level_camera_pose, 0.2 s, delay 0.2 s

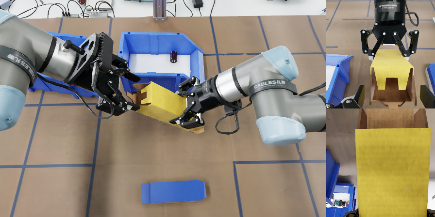R 27 580 276, -70 71 -1, 2 0 -100, 68. L -63 478 275, 71 70 2, 3 0 -100, 80. Camera 771, 0 90 44, 100 0 0
R507645319430571499502500400068 L484619319571570502503500400080

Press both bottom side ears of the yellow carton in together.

R507645319430571499502500400050 L485621319571570502503500400023
